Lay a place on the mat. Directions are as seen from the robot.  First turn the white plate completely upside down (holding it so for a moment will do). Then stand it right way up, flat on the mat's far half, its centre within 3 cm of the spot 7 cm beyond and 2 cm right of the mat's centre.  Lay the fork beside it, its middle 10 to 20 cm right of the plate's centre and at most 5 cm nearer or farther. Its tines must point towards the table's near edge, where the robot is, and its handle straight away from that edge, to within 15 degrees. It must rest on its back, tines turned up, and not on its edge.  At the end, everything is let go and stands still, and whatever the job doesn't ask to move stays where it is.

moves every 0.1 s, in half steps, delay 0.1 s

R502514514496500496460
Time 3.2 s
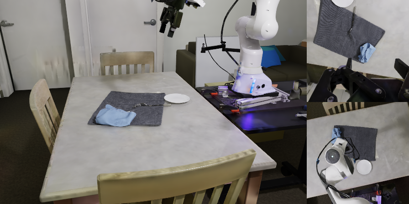C523 R512538520473596499533508406088e636452572

R506528530490498492460
R513554558480498486460
R517572578472496482460
R521592596466496478460
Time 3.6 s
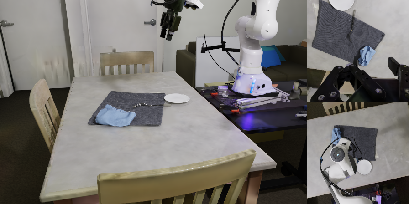C523 R512543525477597495533502406063e635452573

R527602606460496477465
R529610608456496477474
R527614608456496477484
R523616606456496479493
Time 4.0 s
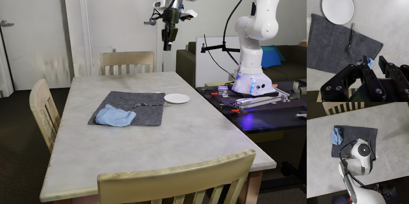C523 R516558542491597476532480407027e632451577

R521618602456498479500
R523618598454498477500
R521618596454498475500
R515620598454498475500
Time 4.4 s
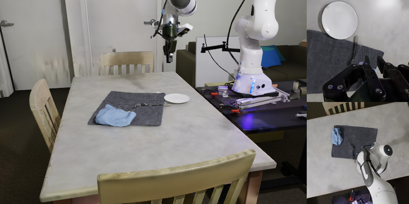C523 R521576559501589455528456414024e620452579

R507622600454500477500
R501630598454500477500
R497638596452500477500
R495636578456500481500
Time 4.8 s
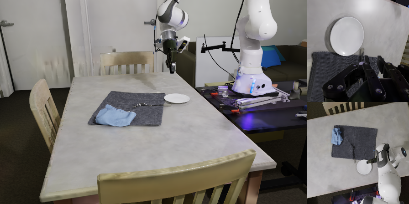C523 R527593573511576436520435427024e597458579

R491632564460500483500
R489610538468500488500
R484588518474498492500
R480556502480498496500
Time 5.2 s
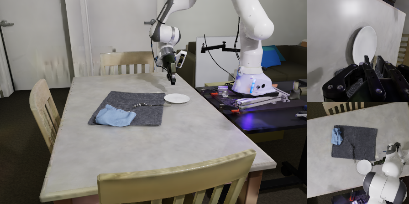C523 R529612584516562424512422439024e572474583

R478532496484500498500
R478510494488500502500
R480498496492502502500
R484490496492502504500
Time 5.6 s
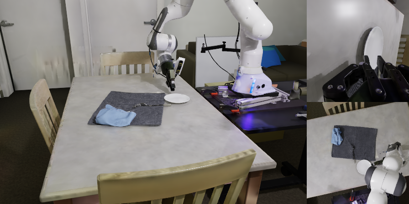C523 R529619584519558421511419443024e565482586

R486488496494502504500
R488488496494502502500
R488488496494502502500
R490490498494502502500
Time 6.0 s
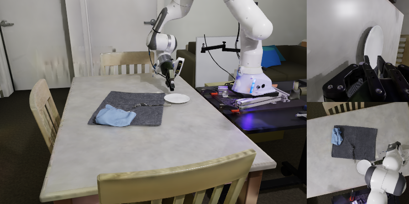C523 R528619583519558420511418443024e565483586

R494494500
hold
hold
hold
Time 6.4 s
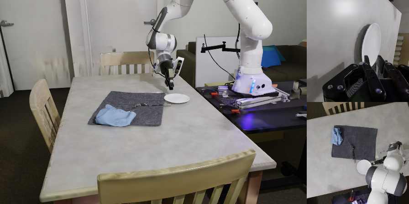C523 R527617584517556419511417445024e565483587

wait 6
R500506500
R502512498
R502514498
R502518498
R502520500
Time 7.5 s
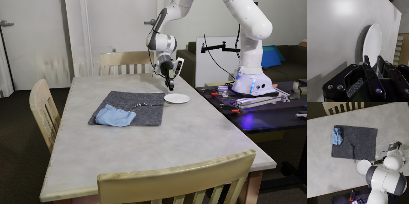C523 R527618583517555419511417446024e564484587

R500518500
R500518502
R500520502
R498518502
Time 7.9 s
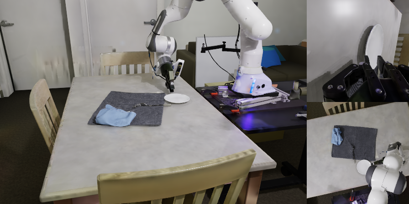C523 R528620583518555418511416446024e563485587

R500520502
R500522504
R498520504
R498522506
